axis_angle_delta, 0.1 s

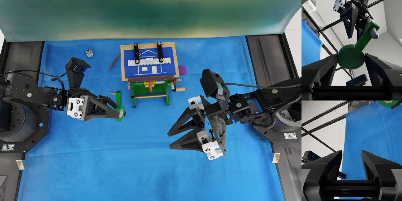R -114 -56 277, -24 89 -39, 88 3 -48, 31. L -39 82 257, -28 -95 13, -36 23 90, 43. Camera -207 3 771, 36 -1 -93, -3 -100 0

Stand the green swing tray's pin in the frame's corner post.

right position: -0.7 2.9 2.4; rotation: 0.85 0.48 -0.20 9.6; gripper: 3.2
left position: 0.0 0.0 0.0; gripper: 3.1
